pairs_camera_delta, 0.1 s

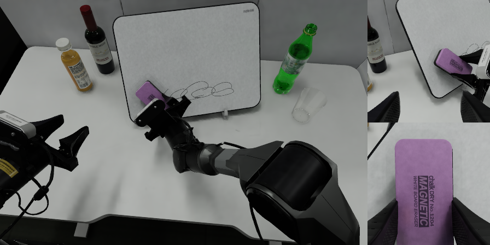R -68 -50 706, -39 -56 73, 72 -68 -14, 47. L -230 9 526, 41 -55 72, 90 37 -23, 57. Camera 685, 0 -52 -86

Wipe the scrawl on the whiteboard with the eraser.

R: position x=+1 y=+0 z=-2 rotation rx=+0.0 ry=-0.6 rz=+0.7 grip=-45 | L: position x=+0 y=+0 z=+0 rotation rx=+0.0 ry=+0.0 rz=+0.1 grip=+1
